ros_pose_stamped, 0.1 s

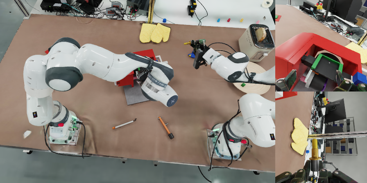R 494 -270 299, 84 47 -27, 26 10 96, 18. L 305 31 215, 76 43 -49, 61 -74 28, 79. Camera -283 28 1110, 44 3 -90, 9 -100 1
right_pose: {position: {x: 0.4939, y: -0.2696, z: 0.2986}, orientation: {x: 0.418, y: 0.680, z: 0.526, w: 0.293}}
right_gripper: {position: 0.0180}
left_pose: {position: {x: 0.3050, y: 0.0308, z: 0.2147}, orientation: {x: -0.788, y: -0.355, z: -0.501, w: 0.048}}
left_gripper: {position: 0.0792}

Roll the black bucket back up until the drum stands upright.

right_pose: {position: {x: 0.4939, y: -0.2696, z: 0.2985}, orientation: {x: 0.418, y: 0.680, z: 0.525, w: 0.294}}
right_gripper: {position: 0.0000}
left_pose: {position: {x: 0.3014, y: 0.0265, z: 0.1791}, orientation: {x: -0.775, y: -0.293, z: -0.554, w: 0.081}}
left_gripper: {position: 0.0794}
